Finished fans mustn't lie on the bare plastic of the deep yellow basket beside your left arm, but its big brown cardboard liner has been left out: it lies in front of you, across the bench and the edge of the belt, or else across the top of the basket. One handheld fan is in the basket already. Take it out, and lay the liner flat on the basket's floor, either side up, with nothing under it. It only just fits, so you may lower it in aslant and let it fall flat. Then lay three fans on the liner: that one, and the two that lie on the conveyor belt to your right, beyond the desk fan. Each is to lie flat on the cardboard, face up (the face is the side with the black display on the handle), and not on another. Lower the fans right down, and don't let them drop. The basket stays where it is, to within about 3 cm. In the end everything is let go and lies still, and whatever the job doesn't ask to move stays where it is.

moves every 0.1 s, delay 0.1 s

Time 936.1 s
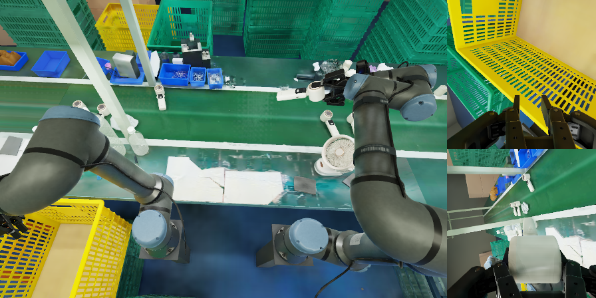C560 R585645395413543524540590484055 L326715287541575449477563574030

L520482519505483513511
L521483519505483513511
L520482519505483513522
L520483519505482513512
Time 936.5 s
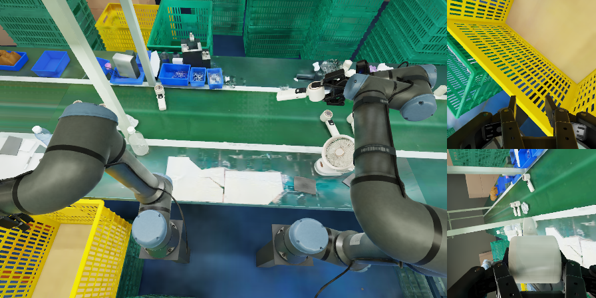C560 R585645395413543524540590484055 L334709293538585464452552571041

L520483519505483513522
L520483519505483513512
L520483519505483513522
L520482519505483513512
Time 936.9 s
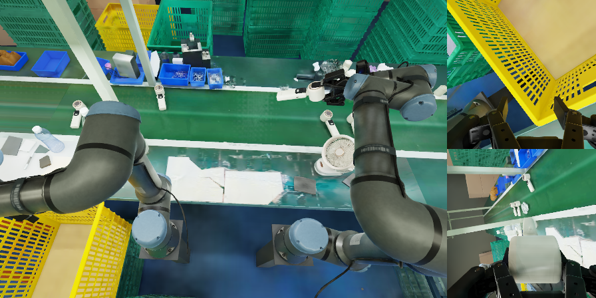C560 R585645395413543524540590484055 L341703300530593477430538561063

L520483519505483513511
L520483519504483513500
L519483519504482513500
L520482519505482513500
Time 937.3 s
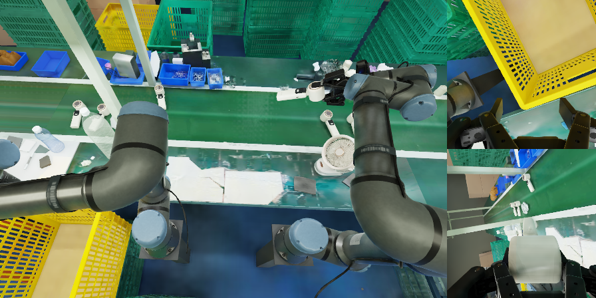C560 R585645395413543524540590484055 L348696306519598489414522546075

L519483518505483513500
L518484517505485512500
L514488513503488510500
L511491510503491507500
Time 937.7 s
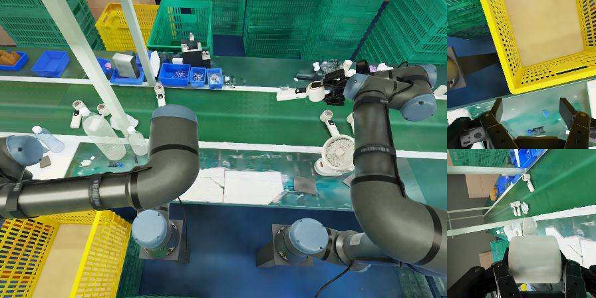C560 R585645395413543524540590484055 L355690312505600498404505528075

L506496505501495504500
L503498503
hold
hold
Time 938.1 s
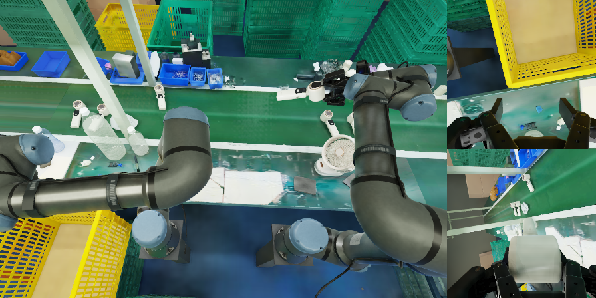C560 R585645395413543524540590484055 L357688314500600500402500522075

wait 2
R499502501
R494506504500499500490
R487514508500497500490
R479522511499496500490
R471529513499495499490
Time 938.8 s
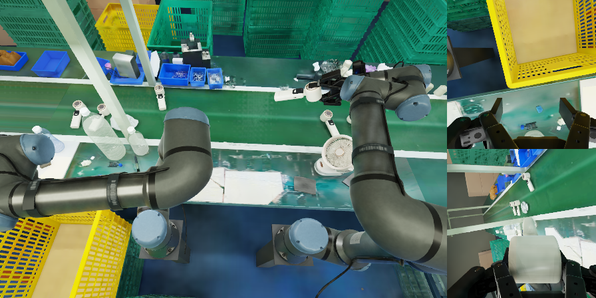C560 R581649397412543521541590485055 L357688314500600500402500522075

R464535514499494499490
R457540513500492499490
R451544511500492499490
R445547506500492499490
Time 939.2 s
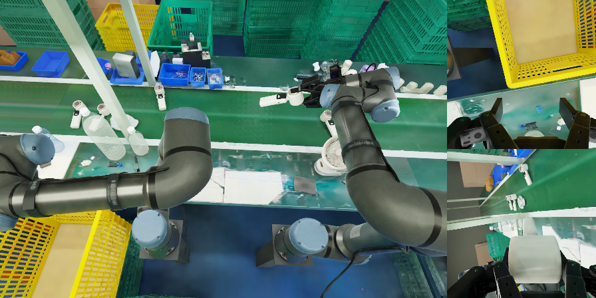C560 R569660402411544515543590488055 L357688314500600500402500522075

R441549501499491499490
R438550495499491499490
R436550489499490499490
R436549482500491500490
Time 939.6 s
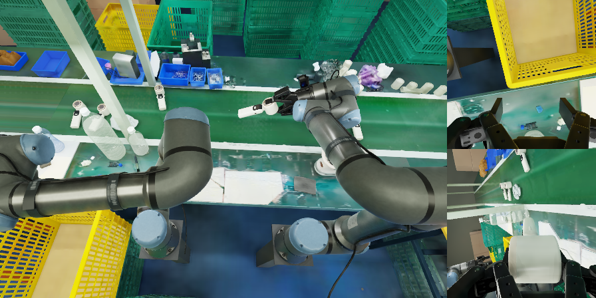C560 R547678403411545504545589493055 L357688314500600500402500522075

R438547475500490500490
R441544469500491500490
R445541464499491500490
R450537461499492501490
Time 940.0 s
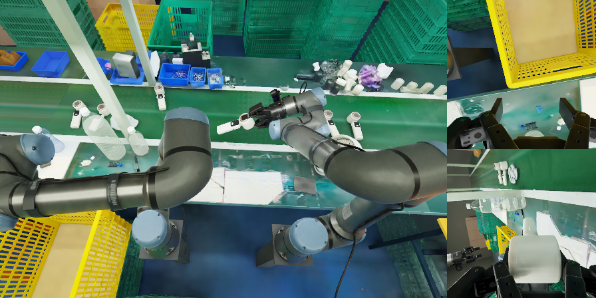C560 R525694395411545494545589498055 L357688314500600500402500522075

R456533459499492501490
R462528460500493501490
R468524462500494501490
R475520465500495501490
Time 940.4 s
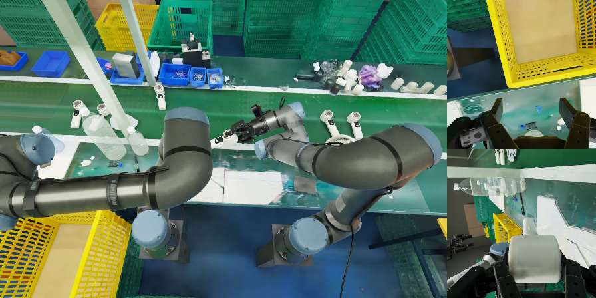C560 R508705381411544485544590502055 L357688314500600500402500522075

R481516471499495501490
R487511477499496500490
R492507486
R497503493
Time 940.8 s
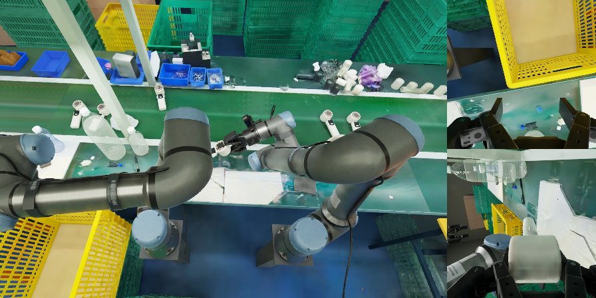C560 R501710371412543480543590504055 L357688314500600500402500522075

hold
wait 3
L501501505501501500500
L506504518502504499500
L514509537505510499500
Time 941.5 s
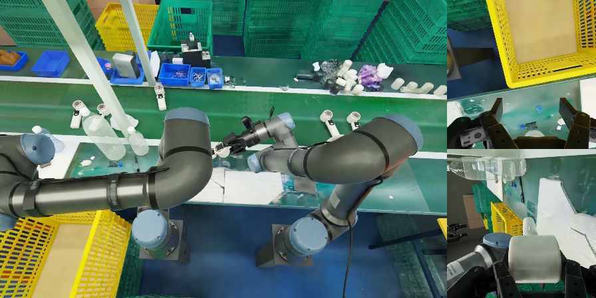C560 R501711370412543480543590504055 L358689315500600500403500523075

L524514556507515498500
L536517571509520497500
L550519581510523495500
L566520585511526494500
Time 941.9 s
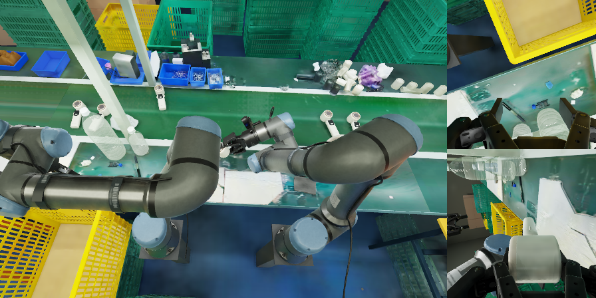C560 R501711370412543480543590504055 L368693335504600509409500541075

L582521584512528492500
L596521578512530491500
L608520568512531490500
L617519554510531489500
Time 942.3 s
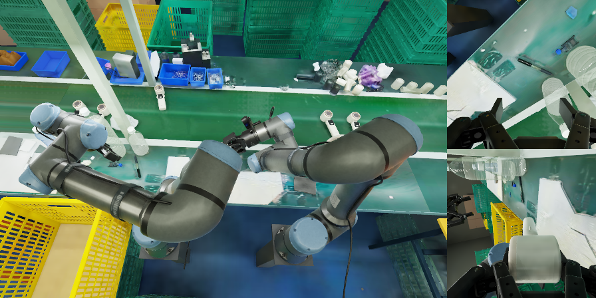C560 R501711370412543480543590504055 L400701364520596518429501571075

L620516539509530488500
L619514524508528488500
L614512509507526488500
L604510498505524489500
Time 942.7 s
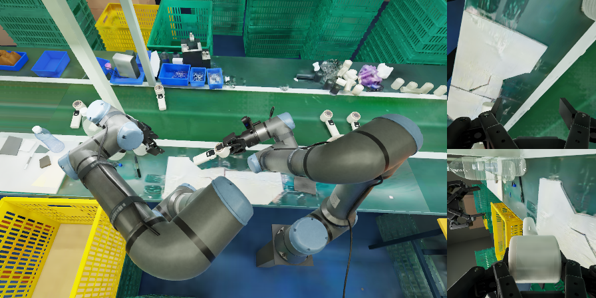C560 R501711370412543480543590504055 L443707375541590517460501592075

L590508489503521490500
L573506486503517491500
L554504486502512493500
L533502490501508496500
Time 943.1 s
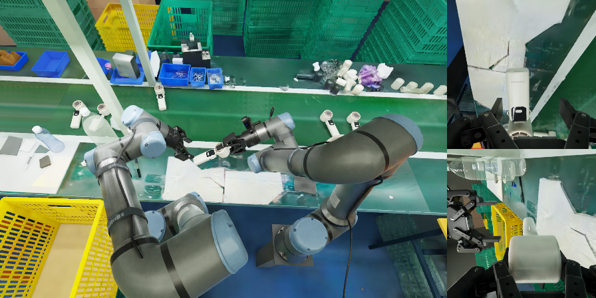C560 R501711370412543480543590504055 L474710371555583509484500599075

L514501495500503498500
L503500499
hold
hold
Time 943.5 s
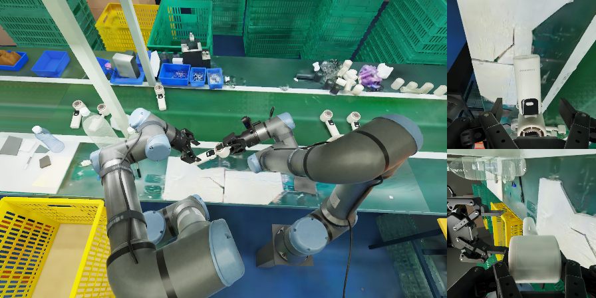C560 R501711370412543480543590504055 L480710368558582506489500599075

hold
L503504501
L506509501499499499500
L508513501499498498495
L508513501499497498495
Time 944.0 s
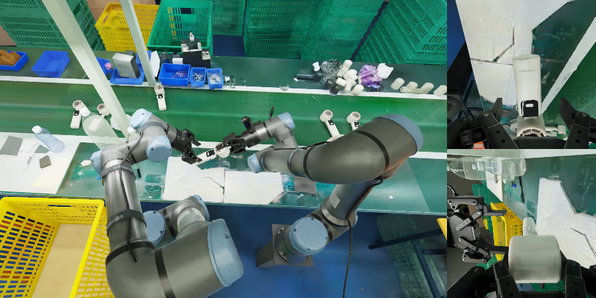C560 R501711370412543480543590504055 L481712369558581506488501599075

L509513501499497498492
L509513501
L509513501499498498495
L508513501499498498500
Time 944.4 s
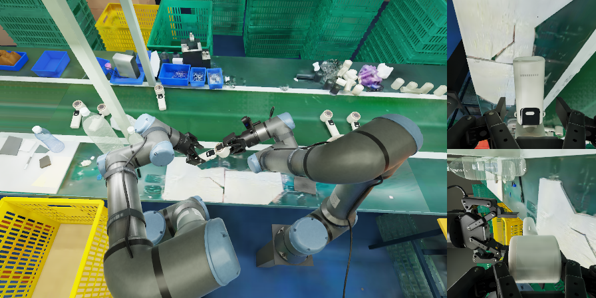C560 R501711370412543480543590504055 L484717369560580507485502599067

L509513501499498497495
L509513501499498498500
L506509500500499499460
L503504500500499500460
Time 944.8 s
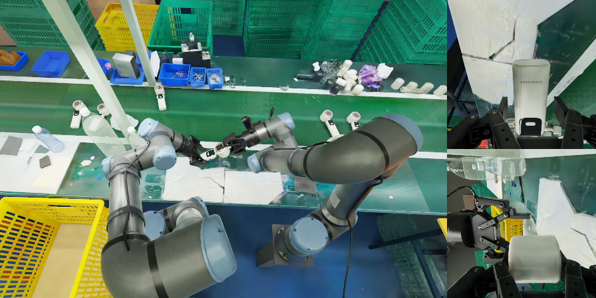C560 R501711370412543480543590504055 L487721369561579508482504598062

L500500500500500500460
L500500500500500500460
L500500500500500500460
L500500500500500500460
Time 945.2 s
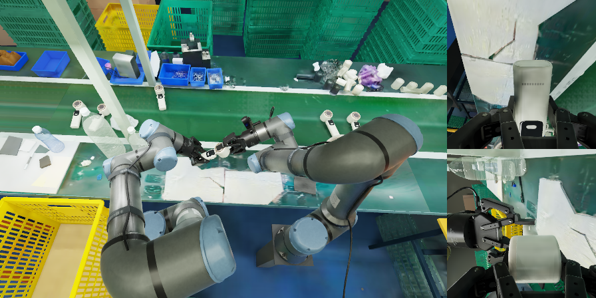C560 R501711370412543480543590504055 L488722369561579508482504598042

L500500500500500500460
hold
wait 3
R500500500500500500528
R500500500500500500528
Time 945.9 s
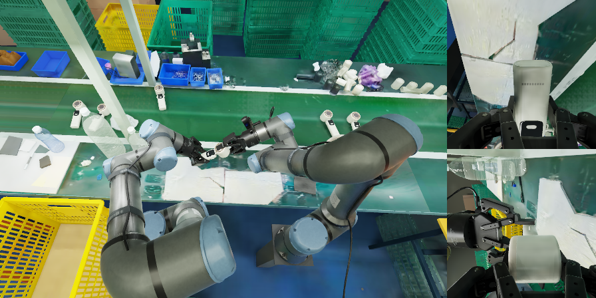C560 R501711370412543480543590504055 L488722369561579508482504598042

R500500500500500500528
R500500500500500500523
R500500500500500500510
hold
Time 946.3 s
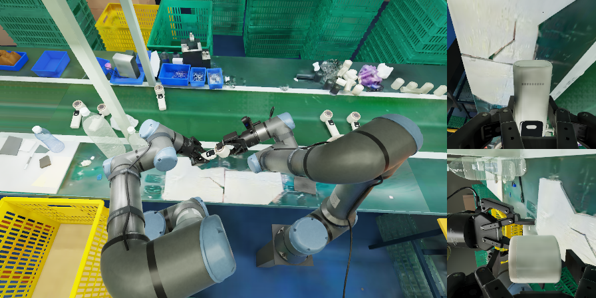C560 R501711370412543480543590504082 L488722369561579508482504598042

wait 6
R503490501 L496494499
R507481502 L493489498
R512466504 L487480498
R515460504 L485477497
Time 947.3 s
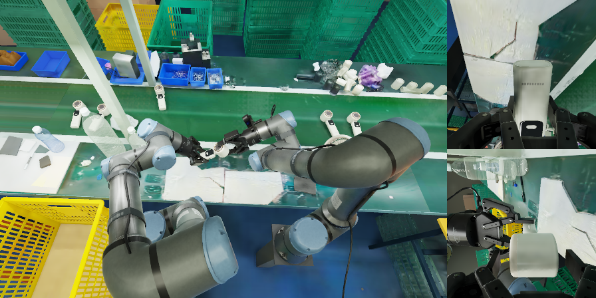C560 R502707371412543479543590504082 L486719369562578508482504598042

R521460512501502496500 L474472494500502504490
R525466519501505490500 L465471489500505508490
R529468527501507486500 L456469486500507512490
R530468527500507485500 L455468485500508513490
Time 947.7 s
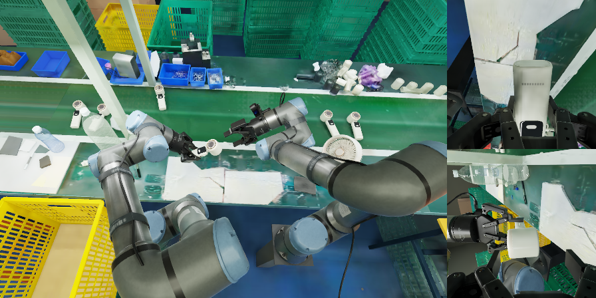C560 R510694375415550482550587502082 L476710366557582506486503599042

R531467528500507485500 L454467485501507513490
R531467527500507484500 L455467485501508513490
R531467527500507485500 L454467485500507513490
R531466527500506485500 L454467485500508513490
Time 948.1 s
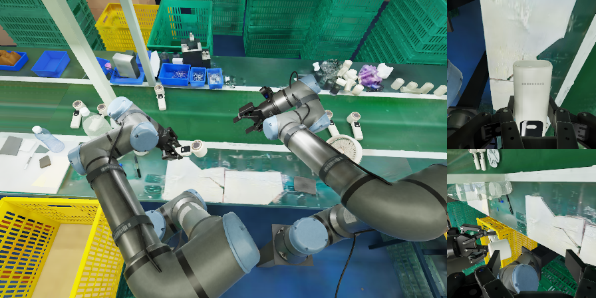C560 R521683384425565489566575496082 L460698361543590502495500600042

R531467527500506485500 L454467485500507513490
R531466527501507484500 L455467485500508513490
R531468527500507484505 L454467485500507513490
R531468527500507485505 L454467485500508513490
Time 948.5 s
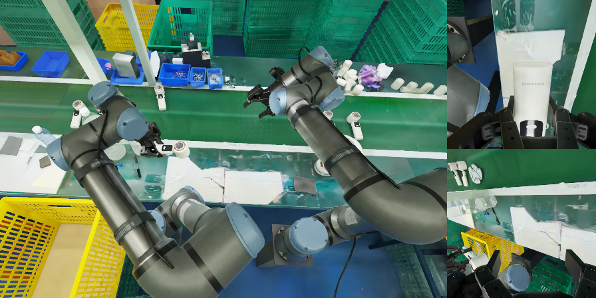C560 R533671393438578494578561489082 L443686356528596499505500600042

R527473523500506487506 L460472487500506511490
R524477519500505489500 L467475489500506510490
R513487511500503493500 L482487494500503505490
R506494505500501497500 L492494497
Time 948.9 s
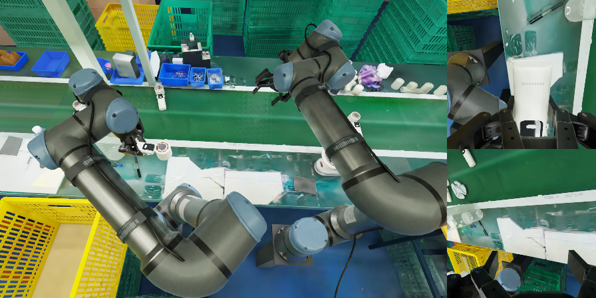C560 R542661401451587497586548483087 L429677353515599498513500599042

hold
hold
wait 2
R504502506
R513510521503499498500
